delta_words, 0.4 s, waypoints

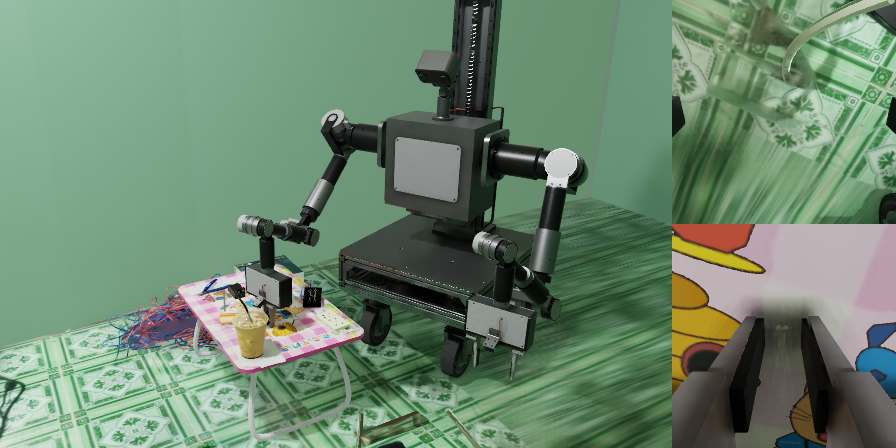R -193 870 1549, -1 100 0, -73 0 69, 15. L 376 811 1230, -2 100 -4, -80 0 60, 82. Base. Camera 882, 0 34 94, 100 0 0

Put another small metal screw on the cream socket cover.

R tipaway 0 close 15 L right 0 tipaway 0 B500500500
